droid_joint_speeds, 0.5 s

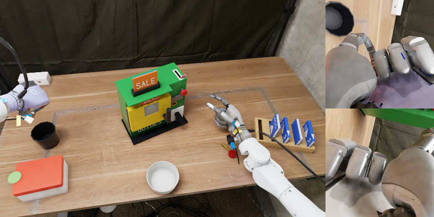R joints -51 -28 -21 -75 36 15 -3, 641 -208 116, 53 85 7, -75 42 52, 95, tips -76 -106 229, -77 -221 229, -30 -142 132, -9 -145 129, 10 -152 121. L joints 14 73 36 -80 66 -41 -2, 646 440 200, 35 47 -81, 85 -52 7, 0, tips -46 170 207, -49 177 211, -24 157 120, -4 160 116, 15 166 107. Camera 35 94 876, 62 -11 -77, -18 -98 0

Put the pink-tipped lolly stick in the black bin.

[0.00, 0.00, 0.00, 0.00, 0.00, 0.00, 0.00, 0.00, 0.000, 0.000, 0.000, 0.000, 0.000, 0.000, 0.000, 0.000, 0.000, 0.000, 0.000, 0.000, 0.000, 0.000, 0.000, -0.11, -0.08, -0.01, -0.16, -0.03, -0.07, -0.13, 0.95, -0.005, -0.007, 0.005, -0.001, 0.002, 0.001, 0.000, 0.000, 0.000, 0.000, 0.000, 0.000, 0.000, 0.000, 0.000]
